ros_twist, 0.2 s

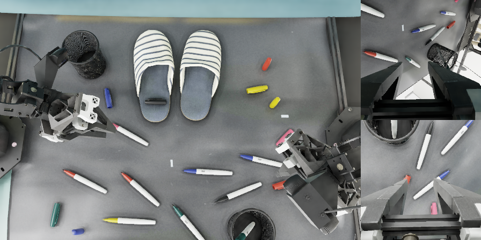R -97 -220 164, -14 36 -92, 75 65 14, 33. L -5 133 174, -10 -72 -69, 9 -70 71, 31. Camera -159 -21 784, 28 1 -96, 2 -100 -1

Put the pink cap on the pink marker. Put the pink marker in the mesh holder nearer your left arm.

right_twist: {linear: {x: 0.094, y: -0.040, z: -0.033}, angular: {x: -0.19, y: -0.19, z: 0.02}}
right_gripper: {position: 0.033}
left_twist: {linear: {x: 0.051, y: 0.025, z: -0.056}, angular: {x: 0.32, y: 0.42, z: 0.44}}
left_gripper: {position: 0.032}
